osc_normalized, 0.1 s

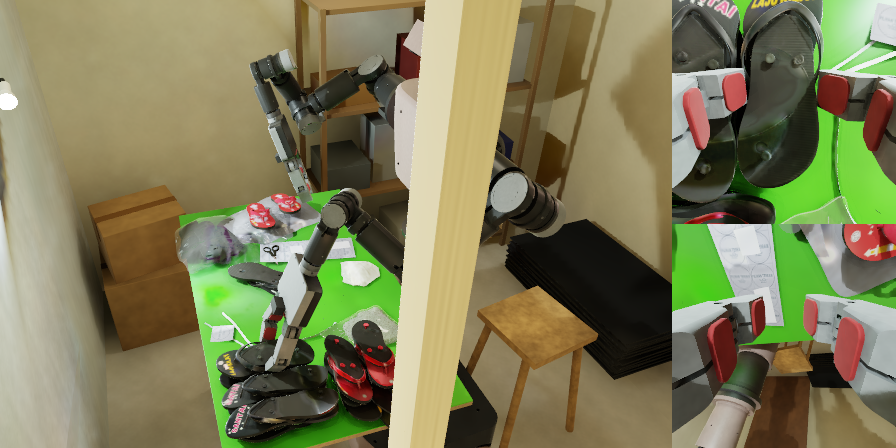R 299 -272 149, -26 28 -92, -34 -92 -19, 47. L 567 257 59, 40 -3 -91, -10 -99 -1, 51. Camera 746 1242 1120, -28 -78 -56, -94 34 0

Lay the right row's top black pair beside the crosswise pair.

[0.000, 0.000, 0.000, 0.000, 0.000, 0.000, 0.16, 0.000, -0.002, 0.005, 0.000, 0.000, 0.000, 0.96]
